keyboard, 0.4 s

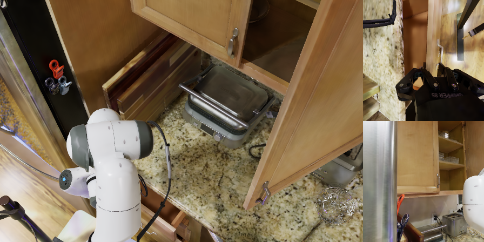R -250 1539 613, 41 89 20, -54 42 -73, 43. Camera 1480, 0 85 53, 100 0 0

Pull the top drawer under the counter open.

> a8 s8 k2 j2
